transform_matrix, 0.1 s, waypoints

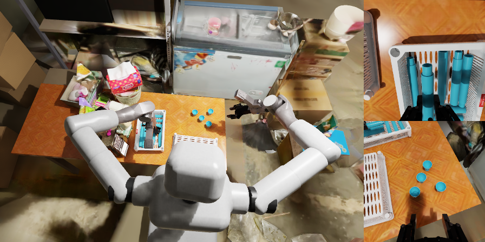R 510 -217 181, 20 63 -75, 95 -31 0, 45. L 389 216 78, 0 -1 -100, -6 100 -1, 18. Camera -125 30 1257, 46 2 -89, 7 -100 1
right matrix: 0.234 0.950 0.204 0.510 0.707 -0.311 0.635 -0.217 0.667 -0.004 -0.745 0.181; gripper: 0.045
left matrix: -0.998 -0.061 0.002 0.389 -0.061 0.998 -0.006 0.216 -0.002 -0.006 -1.000 0.078; gripper: 0.018

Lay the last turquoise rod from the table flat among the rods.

right matrix: 0.232 0.951 0.203 0.509 0.709 -0.308 0.635 -0.217 0.667 -0.003 -0.745 0.181
left matrix: -0.998 -0.064 -0.005 0.387 -0.064 0.998 -0.002 0.216 0.005 -0.002 -1.000 0.066; gripper: 0.005
